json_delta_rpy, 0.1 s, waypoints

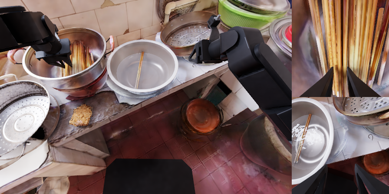R 597 -165 167, 48 30 -82, 23 -95 -21, 49. L 578 337 145, 12 4 -99, 29 -96 0, 24. Base. Camera 217 26 520, 50 0 -86, 1 -100 0

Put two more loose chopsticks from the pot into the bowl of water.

{"right": {"position": {"x": 0.0, "y": 0.4, "z": -0.1}, "rotation": {"roll": -0.4, "pitch": -0.1, "yaw": 0.2}, "grip": 0.50}, "left": {"position": {"x": 1.9, "y": 0.1, "z": -2.0}, "rotation": {"roll": -0.2, "pitch": -0.2, "yaw": -0.6}, "grip": 0.19}}
